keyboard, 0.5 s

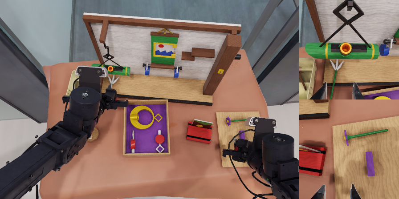R 257 710 143, -11 81 58, 98 18 -7, 28. L -134 637 289, 12 57 81, 99 -5 -11, 27. Camera 813, -1 93 37, 100 1 0

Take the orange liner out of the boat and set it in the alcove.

R> a47 r35 s2 i6 e6 j11 L> d10 w21 i13 q1 j2
